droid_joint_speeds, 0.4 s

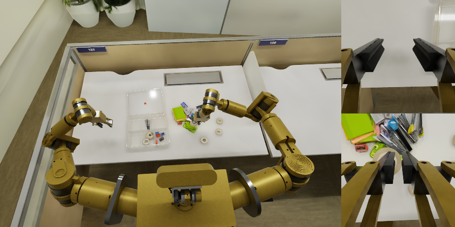R joints -20 75 27 -85 51 106 77, 447 -161 113, 27 0 -96, -7 -100 -2, 11. L joints 25 46 -44 -108 -70 117 -65, 432 443 152, 13 -1 -99, -1 -100 1, 51. Camera -86 43 1266, 46 -2 -89, -5 -100 -1

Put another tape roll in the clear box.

[-0.09, 0.37, 0.04, 0.40, -0.12, -0.46, -0.96, 1.00, 0.00, 0.00, 0.00, 0.00, 0.00, 0.00, 0.00, 0.43]
